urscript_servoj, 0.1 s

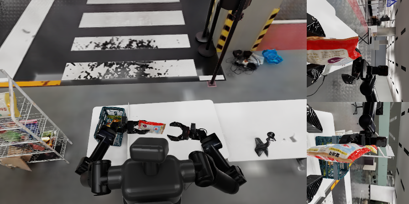R joints 12 -45 8 -104 -32 -9 54, 373 -140 312, 33 93 -15, 95 -33 3, 78. L joints -20 33 -32 -87 28 -2 -65, 412 2 307, 0 -99 -15, -100 1 0, 50. Camera -190 -1 1524, 56 -4 -83, -8 -100 -1
servoj([0.2071, -0.7772, 0.1462, -1.8115, -0.5560, -0.1501, 0.9396]) # right
rq_move(44) # right
servoj([-0.3450, 0.5726, -0.5610, -1.5147, 0.4810, -0.0432, -1.1320]) # left
rq_move(120) # left

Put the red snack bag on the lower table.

servoj([0.1473, -0.7427, 0.1996, -1.8160, -0.5188, -0.1164, 0.9205]) # right
rq_move(42) # right
rq_move(127) # left
